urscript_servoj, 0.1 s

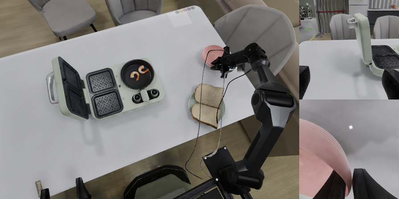R joints -29 132 -107 32 58 70, 490 -469 49, 40 25 -88, -85 46 -26, 6. L joints -1 0 3 6 4 -5, 184 286 197, 100 -4 -6, -4 -100 -5, 83. Camera 156 19 784, 34 -14 -93, -34 -94 2
servoj([-0.5011, 2.3063, -1.8600, 0.5569, 1.0114, 1.2231]) # right
rq_move(236) # right
servoj([-0.0112, -0.0047, 0.0562, 0.1115, 0.0779, -0.0841]) # left
rq_move(0) # left

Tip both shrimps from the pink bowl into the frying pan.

servoj([-0.5011, 2.3063, -1.8600, 0.5573, 1.0097, 1.2230]) # right
rq_move(255) # right
